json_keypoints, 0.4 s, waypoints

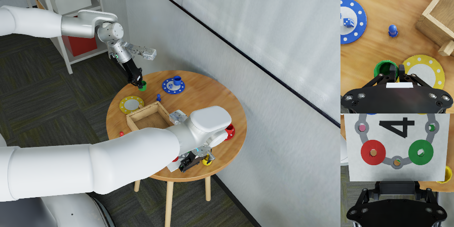R 552 -232 80, -1 20 -98, 100 5 0, 50. L 580 201 79, 26 -32 -91, -77 -64 0, 5. Camera 223 -614 911, 35 56 -75, 86 -51 2
{"right": {"points": [553.6, -256.1, 197.3, 517.1, -233.5, 79.9, 587.0, -230.2, 79.7]}, "left": {"points": [548.4, 239.6, 188.8, 570.6, 193.5, 79.5, 589.5, 209.4, 79.5]}}

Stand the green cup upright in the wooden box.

{"right": {"points": [553.6, -256.2, 197.2, 538.2, -232.5, 79.8, 565.8, -231.2, 79.7]}, "left": {"points": [540.4, 142.4, 225.5, 562.8, 95.9, 116.8, 578.8, 107.9, 116.8]}}
